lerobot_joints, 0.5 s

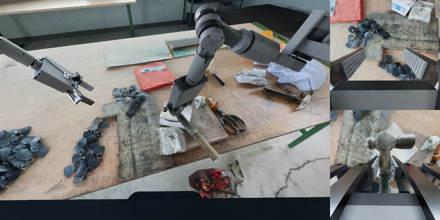R joints -14 81 41 -103 64 105 61, 421 -47 181, 24 14 -96, 52 -85 0, 24. L joints 36 41 -57 -106 -90 76 13, 501 312 187, 17 -47 -87, -95 -32 -1, 78. Torso joints 51. Base. Head 0 50. Camera 61 0 621, 64 0 -77, -1 -100 0
{"right_j1.pos": -14.2, "right_j2.pos": 80.7, "right_j3.pos": 41.3, "right_j4.pos": -102.7, "right_j5.pos": 64.1, "right_j6.pos": 104.6, "right_j7.pos": 60.9, "right_grip.pos": 30, "left_j1.pos": 36.4, "left_j2.pos": 41.3, "left_j3.pos": -56.5, "left_j4.pos": -105.9, "left_j5.pos": -89.8, "left_j6.pos": 75.8, "left_j7.pos": 12.6, "left_grip.pos": 97, "t1.pos": 50.9, "forward.pos": 0.0, "left.pos": 0.0, "turn_left.pos": 0.0, "pan.pos": 0.0, "tilt.pos": 50.1}

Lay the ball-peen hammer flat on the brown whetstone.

{"right_j1.pos": -15.7, "right_j2.pos": 77.6, "right_j3.pos": 41.8, "right_j4.pos": -104.8, "right_j5.pos": 64.5, "right_j6.pos": 104.7, "right_j7.pos": 62.0, "right_grip.pos": 0, "left_j1.pos": 36.4, "left_j2.pos": 41.3, "left_j3.pos": -56.5, "left_j4.pos": -105.9, "left_j5.pos": -89.8, "left_j6.pos": 75.8, "left_j7.pos": 12.6, "left_grip.pos": 100, "t1.pos": 50.9, "forward.pos": 0.0, "left.pos": 0.0, "turn_left.pos": 0.0, "pan.pos": 0.0, "tilt.pos": 50.0}
